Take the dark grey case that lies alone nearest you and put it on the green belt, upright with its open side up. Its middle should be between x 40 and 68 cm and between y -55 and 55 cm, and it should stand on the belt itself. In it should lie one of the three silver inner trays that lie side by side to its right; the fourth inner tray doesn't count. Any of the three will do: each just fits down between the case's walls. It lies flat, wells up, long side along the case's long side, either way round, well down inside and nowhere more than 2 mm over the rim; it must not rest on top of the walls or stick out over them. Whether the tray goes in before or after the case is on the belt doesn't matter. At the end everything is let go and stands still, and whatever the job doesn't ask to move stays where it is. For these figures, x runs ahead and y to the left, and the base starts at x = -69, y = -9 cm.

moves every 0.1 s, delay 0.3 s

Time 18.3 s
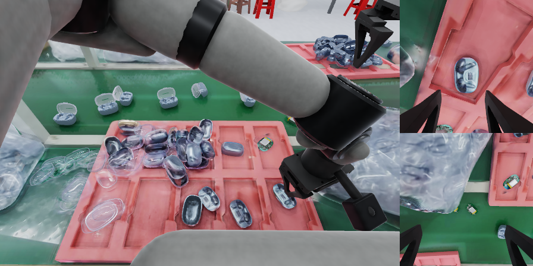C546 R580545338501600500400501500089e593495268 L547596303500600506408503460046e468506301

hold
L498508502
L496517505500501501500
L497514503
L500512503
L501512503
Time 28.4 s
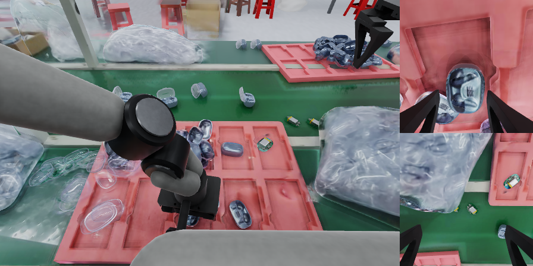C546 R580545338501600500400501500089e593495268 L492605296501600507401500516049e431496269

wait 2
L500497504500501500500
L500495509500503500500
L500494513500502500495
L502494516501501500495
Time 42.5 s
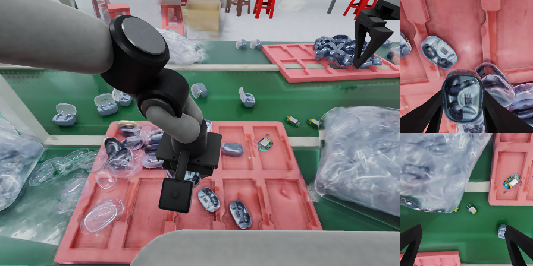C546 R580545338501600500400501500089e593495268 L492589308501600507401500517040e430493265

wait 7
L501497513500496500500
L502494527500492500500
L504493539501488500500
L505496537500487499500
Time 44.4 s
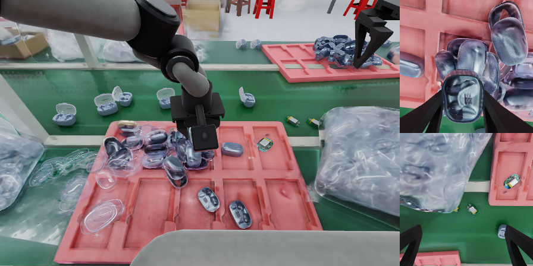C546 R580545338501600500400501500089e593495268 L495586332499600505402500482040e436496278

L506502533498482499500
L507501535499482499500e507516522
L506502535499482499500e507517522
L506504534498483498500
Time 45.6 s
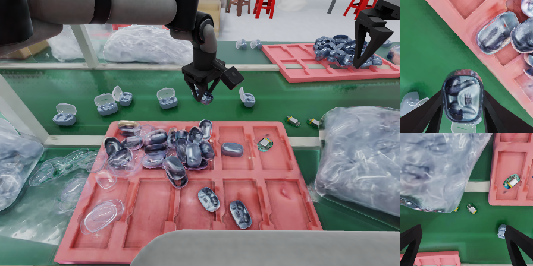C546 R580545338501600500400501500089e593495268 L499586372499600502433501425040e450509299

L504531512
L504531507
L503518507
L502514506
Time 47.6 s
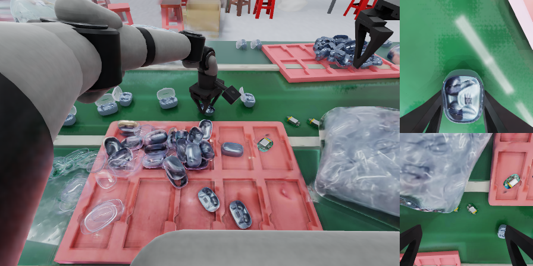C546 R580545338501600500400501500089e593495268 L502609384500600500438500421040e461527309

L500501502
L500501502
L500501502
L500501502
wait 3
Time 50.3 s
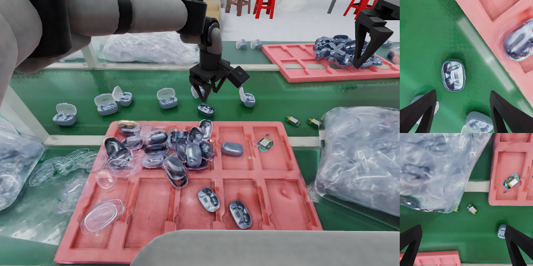C546 R580545338501600500400501500089e593495268 L503589377501600502437503423056e454513303

L496501498
L496501498
L496500498
L497500498
L498499500
L498499500
L498500499
hold
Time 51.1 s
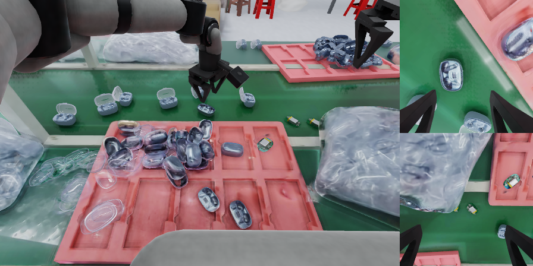C546 R580545338501600500400501500089e593495268 L502590376501600501437501422056e454513303

hold
hold
hold
hold
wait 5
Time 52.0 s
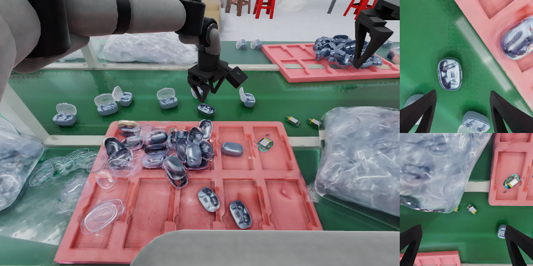C546 R580545338501600500400501500089e593495268 L502590376500600501438501422056e453513303

hold
hold
hold
hold
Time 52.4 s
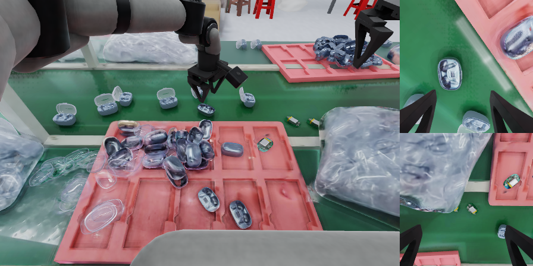C546 R580545338501600500400501500089e593495268 L502590376500600501438501422056e453513303

hold
hold
hold
hold
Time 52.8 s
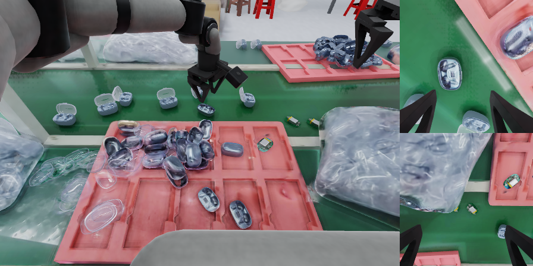C546 R580545338501600500400501500089e593495268 L502590376500600501438501422056e453513303

done
